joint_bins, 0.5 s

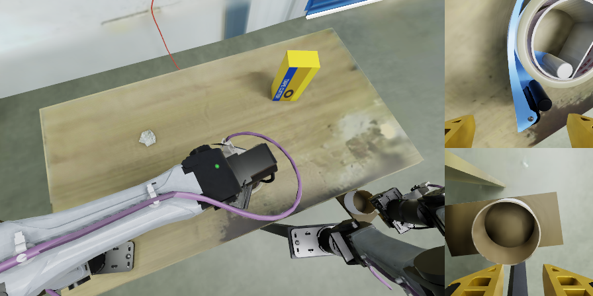R joints -69 75 24 -27 0 -3, 71 -499 -10, 7 -19 -98, -92 -40 1, 27. L joints -67 107 83 -58 0 -47, 146 -37 92, 5 -13 -99, -35 -93 11, 67. Camera 88 -6 610, 31 -5 -95, -7 -100 3

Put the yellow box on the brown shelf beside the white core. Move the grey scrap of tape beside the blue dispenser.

155 90 146 87 124 136 255 143 119 116 131 127 160 207
